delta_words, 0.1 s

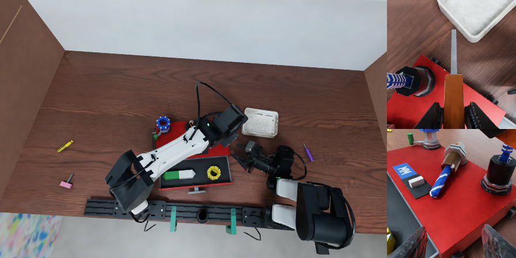R 184 830 248, -81 27 52, 54 -2 84, 45. L 139 762 313, 37 84 40, 64 9 -76, 14. Camera 931, 1 92 38, 100 -1 0

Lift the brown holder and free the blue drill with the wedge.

R right 0 tipaway 0 close 1 L right 40 up 1 away 20 tipnear 1 cw 10 tipright 3 close 14
